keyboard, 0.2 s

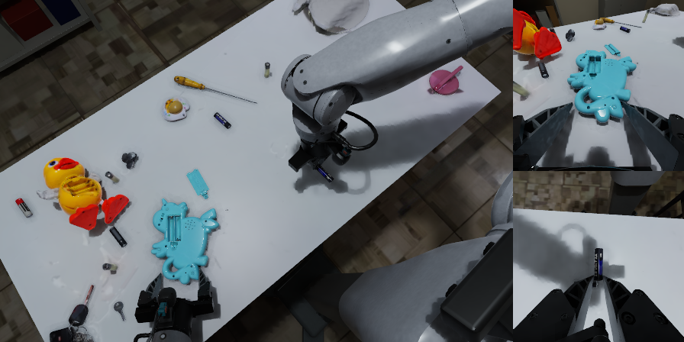R 136 684 235, 15 97 -17, -74 0 -67, 13. L -158 726 -1, -10 70 71, 99 0 14, 81. Camera 747, 0 95 31, 100 0 0

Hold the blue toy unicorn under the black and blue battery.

R> x13 L> f3 w3
